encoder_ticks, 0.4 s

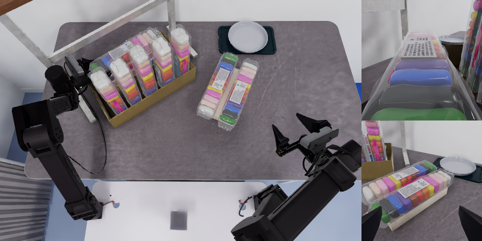R joints -56 49 37 -44 -72 -55, 231 -349 220, 89 37 -28, 39 -92 0, 87. L joints 14 127 73 47 67 8, 531 263 126, 59 -81 -8, -81 -59 0, 58. Camera 10 -20 868, 35 0 -94, -4 -100 -1
1413,2605,2473,1542,1224,1425,87,2208,3495,2882,2579,2812,2143,58

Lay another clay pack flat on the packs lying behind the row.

1413,2605,2473,1542,1224,1425,88,2207,3495,2883,2569,2811,2146,78
